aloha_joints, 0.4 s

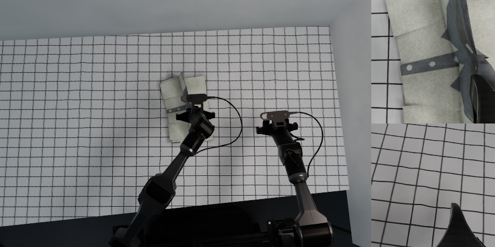R joints 6 93 -64 3 25 1, 433 -255 167, 63 5 -78, 7 -100 0, 41. L joints -40 137 -127 20 68 -42, 484 33 104, 43 12 -90, 3 -99 -12, 12. Camera 240 65 1461, 14 0 -99, -4 -100 0
[-0.702, 2.400, -2.222, 0.357, 1.195, -0.730, 0.12, 0.108, 1.621, -1.117, 0.044, 0.442, 0.012, 0.41]

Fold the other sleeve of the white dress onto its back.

[-0.742, 2.489, -2.306, 0.402, 1.199, -0.804, 0.24, 0.108, 1.621, -1.117, 0.045, 0.442, 0.012, 0.42]
